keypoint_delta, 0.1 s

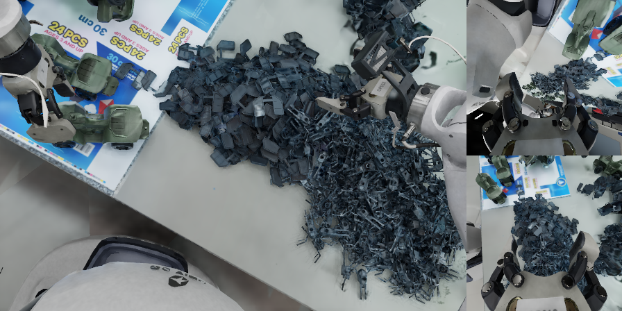R 321 631 304, -60 61 51, 62 -4 78, 106. L -118 635 204, 36 87 -34, -1 37 93, 83. Camera 882, 21 95 23, 98 -22 0

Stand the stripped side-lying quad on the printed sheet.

R524490495498493524526494511 L500500500499501505500498496
